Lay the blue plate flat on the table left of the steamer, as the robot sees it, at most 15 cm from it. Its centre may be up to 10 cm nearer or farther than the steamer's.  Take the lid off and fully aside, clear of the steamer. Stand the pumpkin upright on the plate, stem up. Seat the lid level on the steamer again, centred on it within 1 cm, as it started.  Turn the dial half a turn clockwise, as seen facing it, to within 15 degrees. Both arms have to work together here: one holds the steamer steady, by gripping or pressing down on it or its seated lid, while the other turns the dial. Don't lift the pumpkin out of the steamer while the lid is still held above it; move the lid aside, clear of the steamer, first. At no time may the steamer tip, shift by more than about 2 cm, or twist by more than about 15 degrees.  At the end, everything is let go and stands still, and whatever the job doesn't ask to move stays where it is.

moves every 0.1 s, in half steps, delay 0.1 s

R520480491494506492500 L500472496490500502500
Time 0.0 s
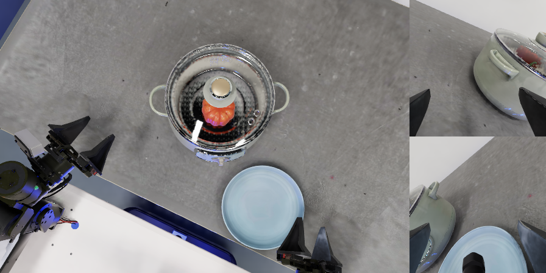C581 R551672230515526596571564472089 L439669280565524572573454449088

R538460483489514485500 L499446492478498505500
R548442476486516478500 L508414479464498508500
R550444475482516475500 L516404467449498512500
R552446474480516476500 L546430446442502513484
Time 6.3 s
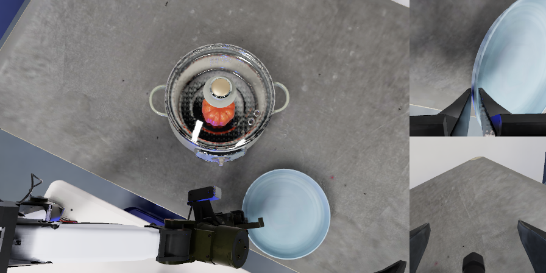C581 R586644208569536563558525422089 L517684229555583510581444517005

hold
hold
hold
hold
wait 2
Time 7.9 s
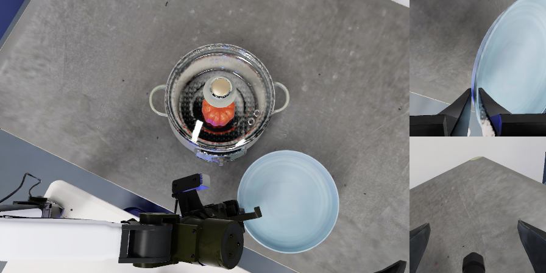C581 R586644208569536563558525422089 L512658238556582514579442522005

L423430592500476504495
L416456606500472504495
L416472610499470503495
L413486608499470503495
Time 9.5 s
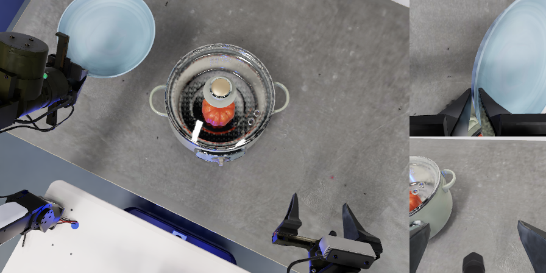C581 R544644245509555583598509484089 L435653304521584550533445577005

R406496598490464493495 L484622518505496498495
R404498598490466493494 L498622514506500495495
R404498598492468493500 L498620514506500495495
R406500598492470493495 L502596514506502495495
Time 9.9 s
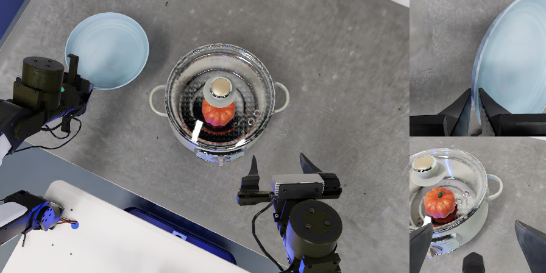C581 R526645264492562578600504507082 L430680305518585550529447580005

R408502597492472493500 L504574514509502496495
R423504581493478494500 L506546513509502496495
R437508564493482494500 L505534511507502497495
R465504534495490498500 L503514507505502498521
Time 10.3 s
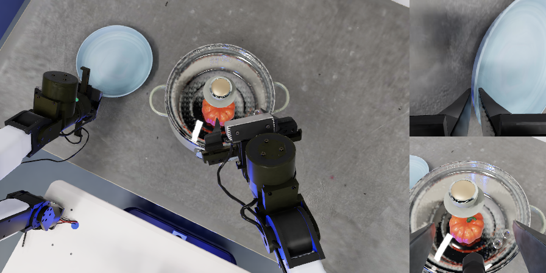C581 R510645282482565574597501523079 L430695306519584551529445579005

R486506508 L502506499502502499521
R497504499 L500502496499502498516
L500502496
L500502496
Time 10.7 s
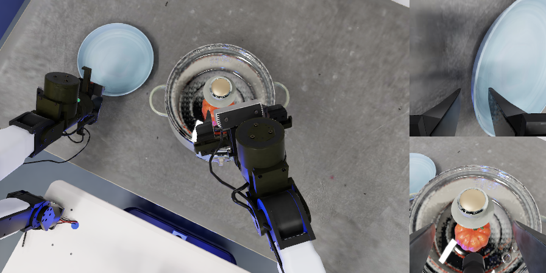C581 R507646285480566572597501526079 L430696307520582553528443577025

L500504496
L500502496
hold
hold
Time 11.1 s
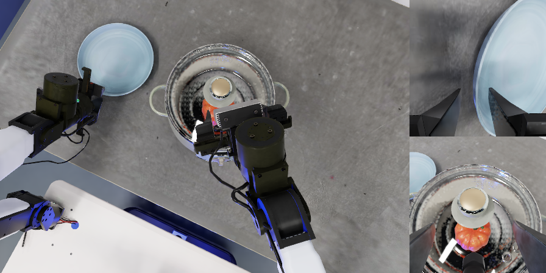C581 R507646285480567572597501526079 L430696307521582553528443577026

hold
hold
R494516520500500500493 L494482487
R488532541500500500493 L490462474
R483544554502500499490 L497436469498514510508
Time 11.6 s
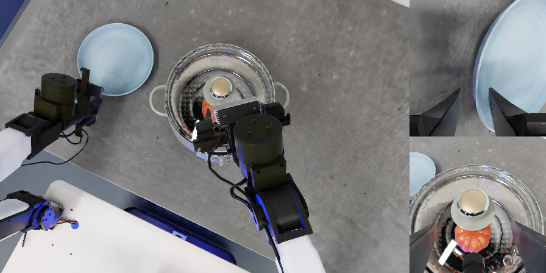C581 R506648287480567571597501526074 L430694305521582553528443577026

R483542558502500499493 L505420472497530517508
R486532552503500501491 L518422487496548526516
R490526542503500501494 L527438497493558532513
R496512524504500500460 L533444505493564534519
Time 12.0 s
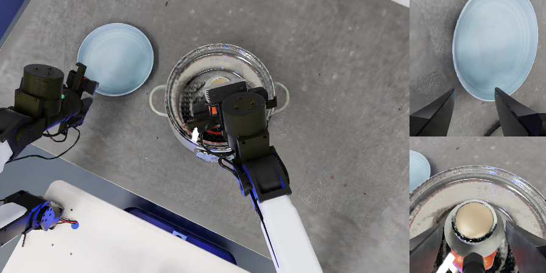C581 R503657297480568571597501526062 L432678303523584549549447569041

R499502512504500500460 L533442505495566533513
R502496504502500499460 L534442507495566533519
R502496504502500499460 L534442507496564535513
R502476504502500499460 L532442507496564535518
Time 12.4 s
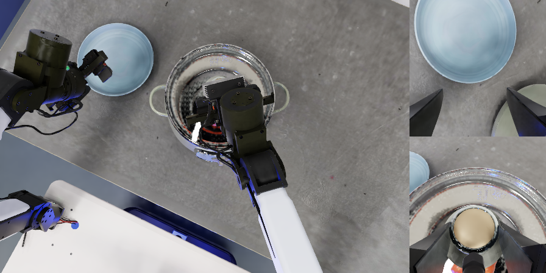C581 R503658298480568571596501526046 L439666306522590537582462543065

R502454504502500499460 L529444506496562535512
R502438504 L522454505496554530514
R498422510510500502490 L517462503496546526509
R496432515512502503490 L506480499497526517505
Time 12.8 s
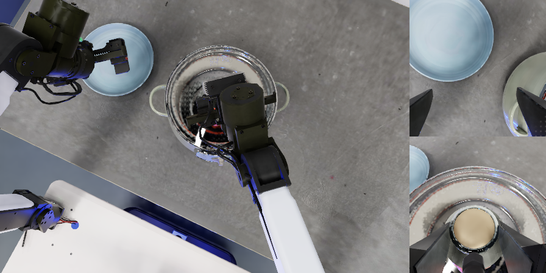C581 R503655297481572567596500526046 L445655309517594528597480510085

R498452514512500503490 L500494496499510507500
R498470510511500504490
R499470512512502503490
R498468514512502503490
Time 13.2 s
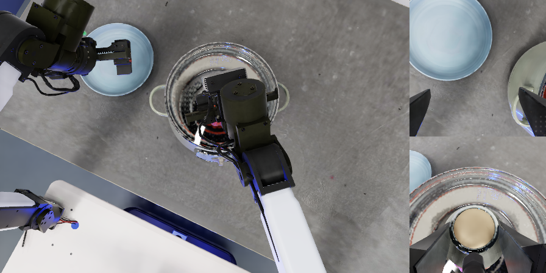C581 R503652297481572567596500527046 L446654309515595526599484502087

R498464514514502502490
R497466512512500503490
R497474508508500503490
R500484504
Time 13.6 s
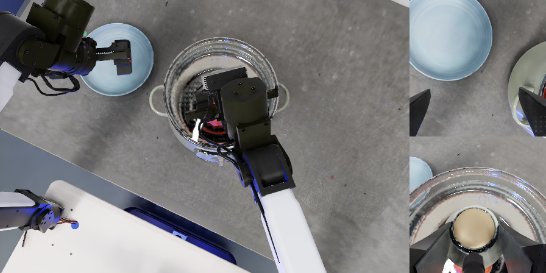C581 R503649299480569570596500527046 L446654309514595526599485502087

R501494502
hold
hold
R531498482500504500490
R565500464500510500490
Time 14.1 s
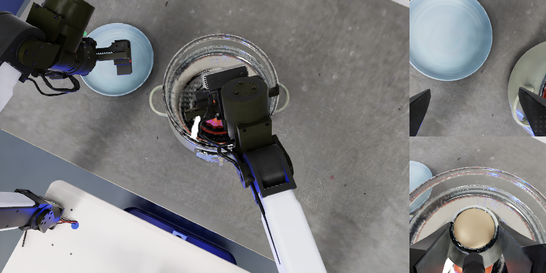C581 R503648298480568571596500527046 L446654309514595526599485502087

R599502446500514500490 L534502493501518502500
R613504440502516499490 L566504486502534505500
R613506435499516498490 L601508476503554507500
R609504435500514500490 L616508474507564510500
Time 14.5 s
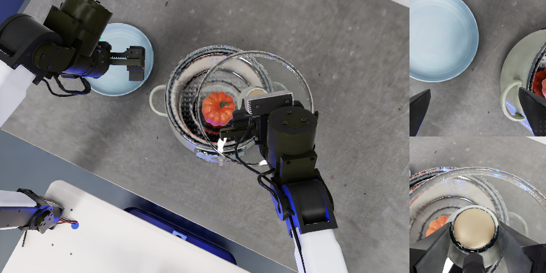C581 R522647288488567573599500516046 L454654307516595525598486487087

R606506434498512501490 L626510472507570510500
R607508432498512501490 L626510472507570510500
R607508432498512501490 L623510471508570512500
R605510431496510502490 L619512468508570512500
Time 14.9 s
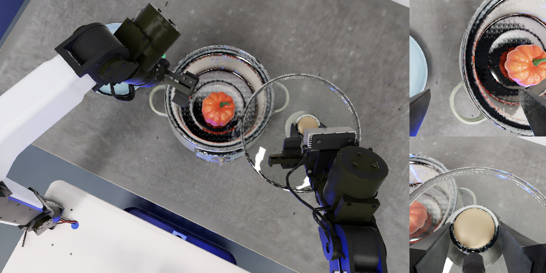C581 R545646275497566575600500504046 L479655302522595521584493446087

R602512430496510502490 L601512472505562511500
R600512430497510503490 L583512475502552510500
R588512438497508503490 L544510485501530506500
R573512447497504503490 L513510490498514505500
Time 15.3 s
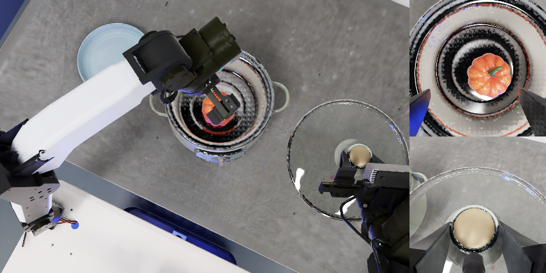C581 R567647262507566575600499492046 L499656297524595518559500419087

R531510471498498505490 L499504498
R498510490498494505490 L497506499
R480508500499490507490 L497508499
R484508498499492507490 L497508499
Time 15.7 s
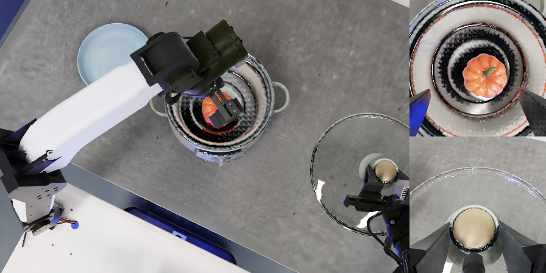C581 R576647257510566575599498488046 L500656297523596517556501417087

R486510498498494505490
R487508499498494505490
R491508500498496505490
R494504501
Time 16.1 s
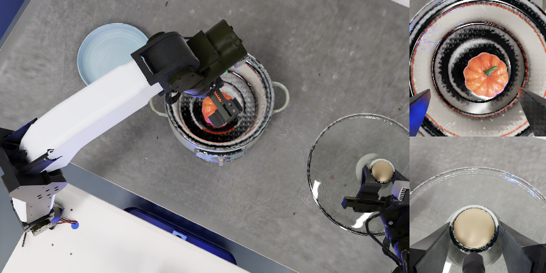C581 R574647257507566575600500491046 L499657297523596517556501417087

hold
hold
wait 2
L503528492499490498500
L505556482496482495500
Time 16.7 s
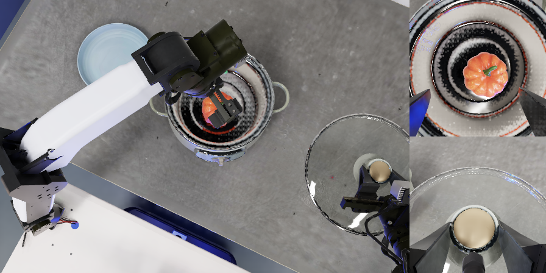C581 R574648257505567574600501492046 L499658296522596516556501417087

L514578478495474494500
L522582481495470489500
L525572493500478491500
L525556506503486492500
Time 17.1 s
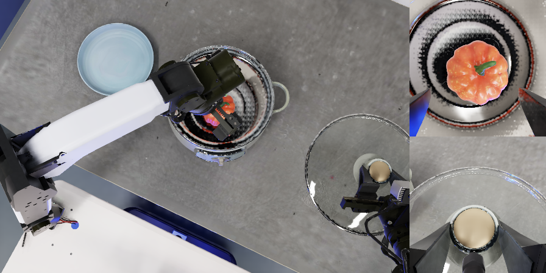C581 R574648257505567574600501492046 L500675292521597514567496426087

L524548515504494494500
L520550515
L514530511503498497460
L508508507503498497460
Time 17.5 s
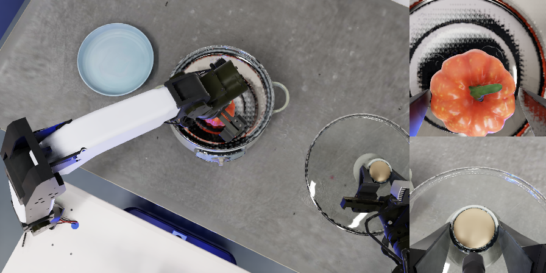C581 R574648257505567574600501492046 L503685293522596515569495428082

L504496505504498498460
L502496504502498499460
L502496504502498499460
L502496504502498499460
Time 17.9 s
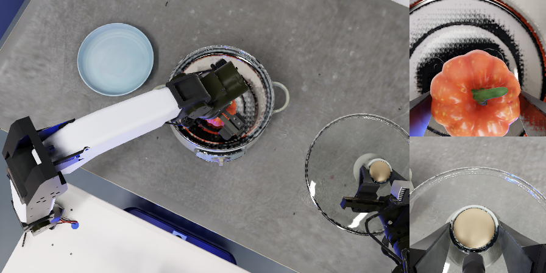C581 R574648257505567574600501492046 L504686293523596515569495428076

L502496504
L503496501
L502472499
L500448500
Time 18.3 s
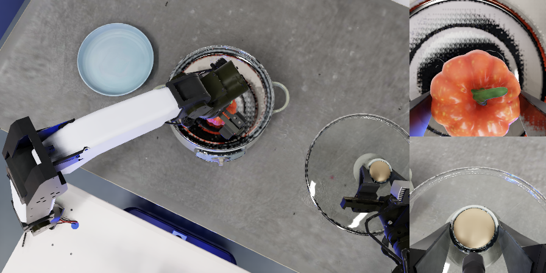C581 R574648257505567574600501492046 L504685294523596516570495429076

L499436498
L496436495
L492464493
L492490493
